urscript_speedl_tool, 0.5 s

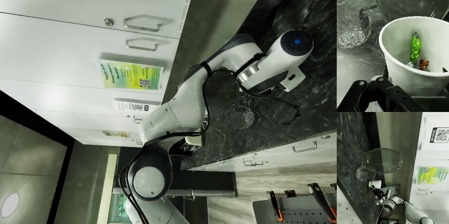R -454 477 484, -80 42 43, 47 0 88, 73. Camera 552, -83 13 53, 16 99 0

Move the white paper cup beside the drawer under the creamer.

speedl(in_tool([-0.052, -0.086, -0.073, -0.05, 0.00, 0.02]), a=5)
rq_move(41)
